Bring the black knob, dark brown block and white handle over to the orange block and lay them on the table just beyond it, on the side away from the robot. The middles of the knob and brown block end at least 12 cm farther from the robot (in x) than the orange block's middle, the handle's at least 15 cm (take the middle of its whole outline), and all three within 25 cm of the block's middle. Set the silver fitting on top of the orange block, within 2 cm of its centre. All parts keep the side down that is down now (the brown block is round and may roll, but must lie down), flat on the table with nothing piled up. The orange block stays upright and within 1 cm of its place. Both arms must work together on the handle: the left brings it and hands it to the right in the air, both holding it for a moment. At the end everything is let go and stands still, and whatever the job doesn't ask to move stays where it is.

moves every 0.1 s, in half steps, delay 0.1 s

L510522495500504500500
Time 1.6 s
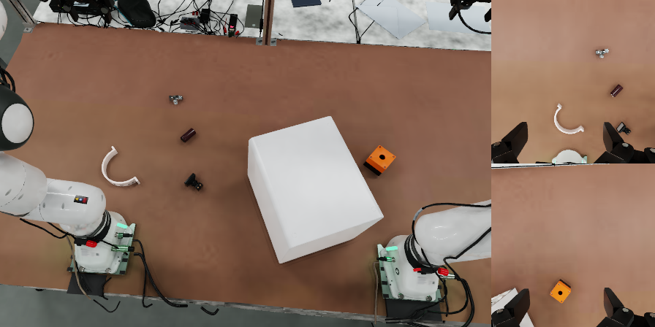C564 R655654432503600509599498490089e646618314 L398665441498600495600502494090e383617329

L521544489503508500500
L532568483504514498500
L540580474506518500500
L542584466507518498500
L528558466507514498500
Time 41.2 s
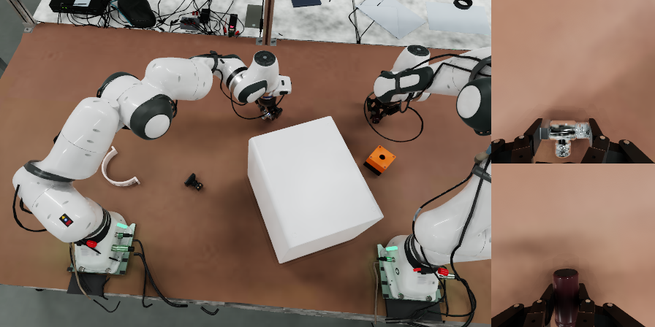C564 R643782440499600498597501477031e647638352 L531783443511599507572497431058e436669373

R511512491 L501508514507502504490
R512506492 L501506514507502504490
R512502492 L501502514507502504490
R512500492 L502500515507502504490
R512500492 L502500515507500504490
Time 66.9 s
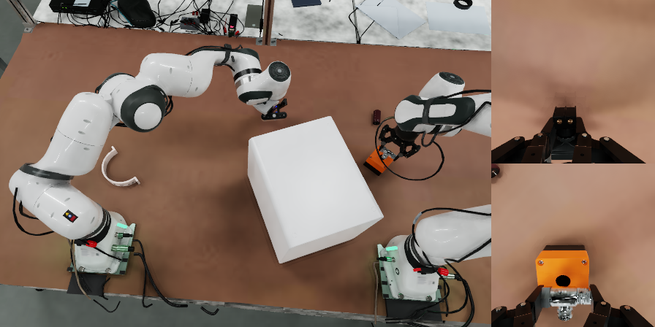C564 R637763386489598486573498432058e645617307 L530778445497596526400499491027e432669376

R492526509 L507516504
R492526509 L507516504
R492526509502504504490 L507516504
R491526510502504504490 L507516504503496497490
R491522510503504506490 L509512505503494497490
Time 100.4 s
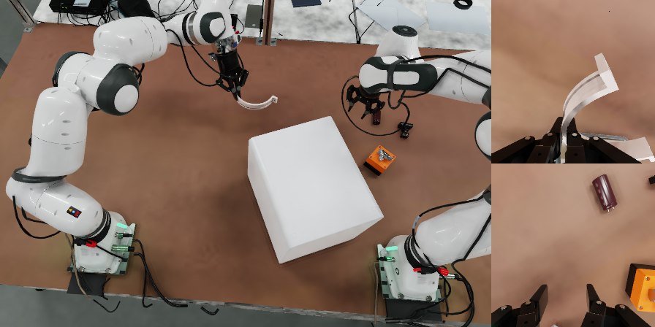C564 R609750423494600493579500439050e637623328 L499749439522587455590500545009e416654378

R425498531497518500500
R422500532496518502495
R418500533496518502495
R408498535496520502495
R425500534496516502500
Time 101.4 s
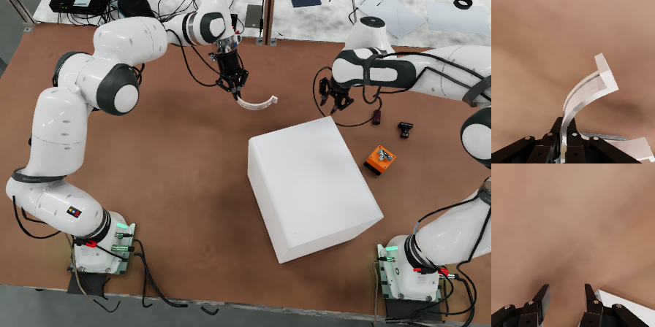C564 R580744424490599492565500424045e631625331 L499749439522587455590501545009e416654378

R415500533497518503500
R405498535496522504500
R422502532497518503500
R419500532496518502500
R415500533494520503500
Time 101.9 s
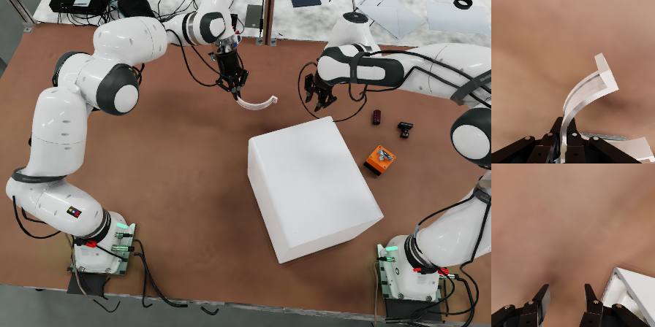C564 R566741425488599492558501418045e628627334 L499749439522587455590501544009e416653378

R404496534496522504500
R419500534496518504500
R418502533497518503500
R414500535496520502500
R404498534496522504500
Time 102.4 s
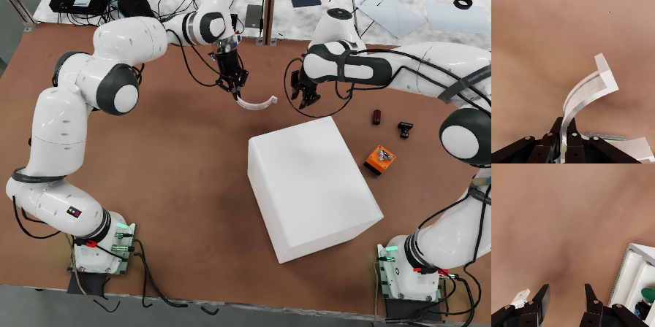C564 R552739426485599492550501413045e623630337 L499749439522587455590501544009e416653378

R418502533497518503500
R419502534497518503500
R425504534496518502500
R428504534496518502500
R433504534497516503500
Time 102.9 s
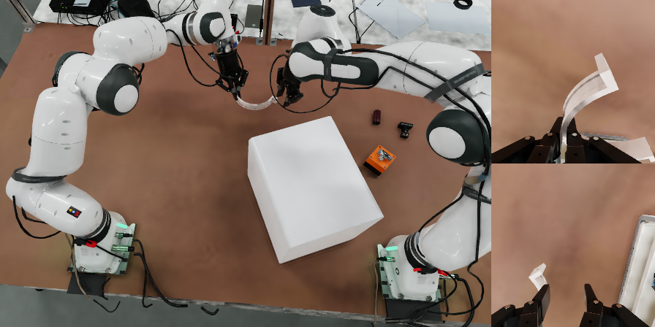C564 R538736426483598493541500409045e619633339 L499749439522587455590501544009e416653378

R442508534497514503500
R452508532497512503500
R460510531497512503500
R466510531499510501500
R469510528497510500500
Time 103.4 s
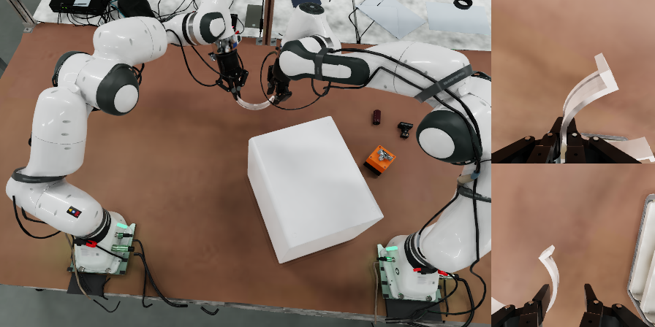C564 R529734427481598493536501407045e615636341 L499749439522587455590501544009e416653378

R470510527497510500500
R470512530497510500500
R473512529499508501500
R479514529499508501500
R484516529499506501500
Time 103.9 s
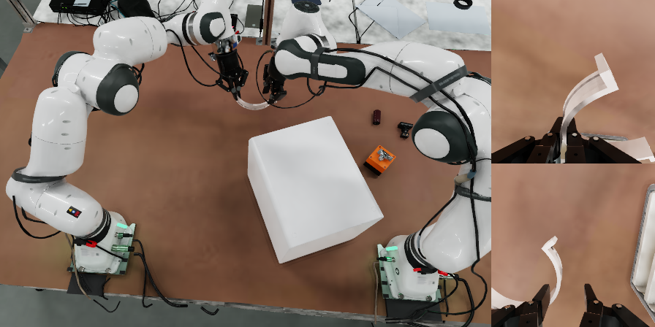C564 R526733427481598493534500406045e614638342 L499749439522587455590501544009e416653378

R490516529497506500500
R491516527497506500500
R491516527499506501500
R491516527500506500500
R493514526
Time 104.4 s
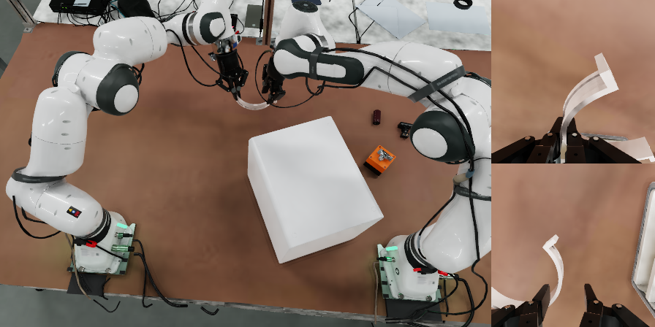C564 R525734428481598493533500406045e613639343 L499749439522587455590501544009e416653378

R494508521
R498502517
R500498508
R504496501
R506496497
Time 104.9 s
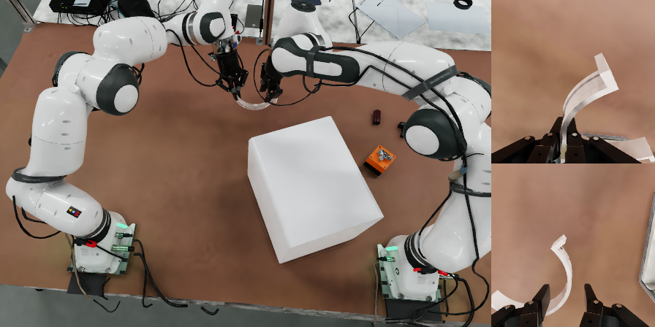C564 R523736431479598493531500405045e612641346 L499749439522587455590501544009e416653378

R507498495
R507498495
R507498495
R507498495
R507496495
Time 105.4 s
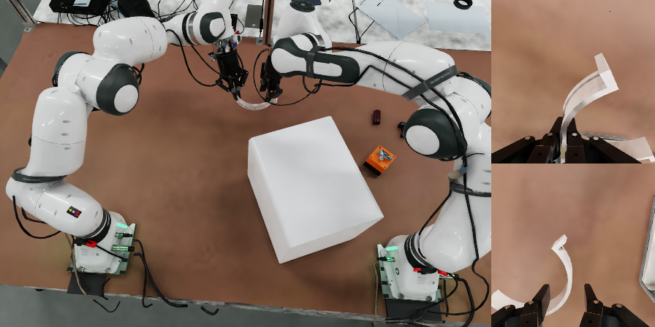C564 R523736431480598493532500405045e612641346 L499749439522587455590501544009e416653378

R506496497
R506498497
R506500497
R506502497
R506502497
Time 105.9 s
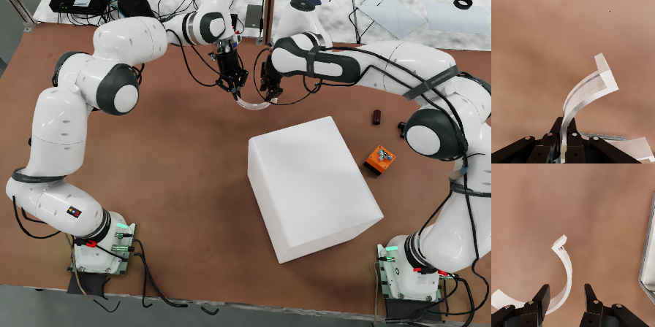C564 R523735431480598493532500405045e612641346 L499749439522587455590501544009e416653378

R504502498
hold
hold
hold
hold
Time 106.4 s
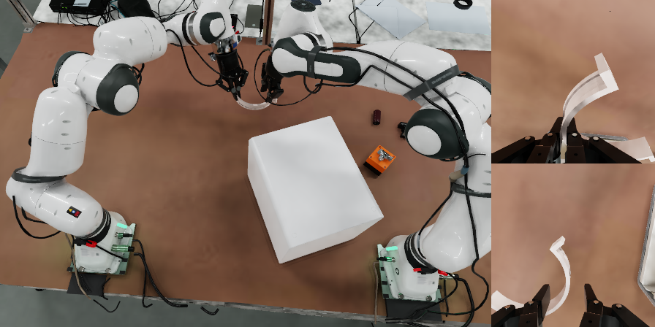C564 R524735431481598493532500405045e612641345 L499749439522587455590501544009e416653378

hold
R494520500
R489538498
R484552496
R480558498
R477550501
R476546505
R478540507
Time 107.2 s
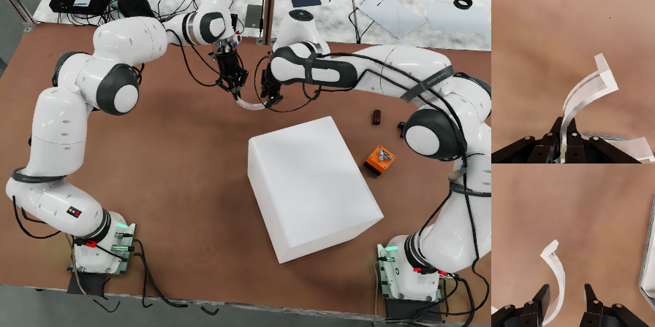C564 R524742429481598493532499405045e612642346 L499749439522587455590501544009e416653378

R479536508
R479528508
R479526508
R479526508
R479526508
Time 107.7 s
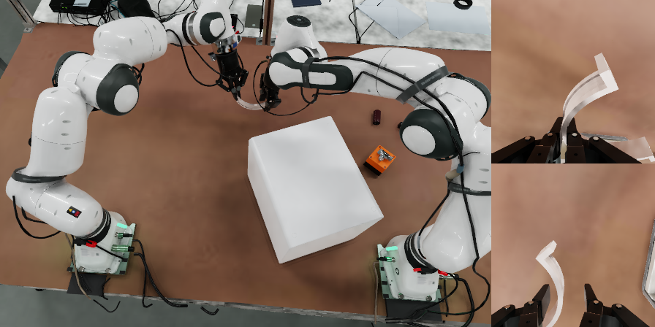C564 R523746429481598493531499405045e611643347 L499749439522587455590501544009e416653378

R479528508
R482528508
R482522508
R483518509
R483514509
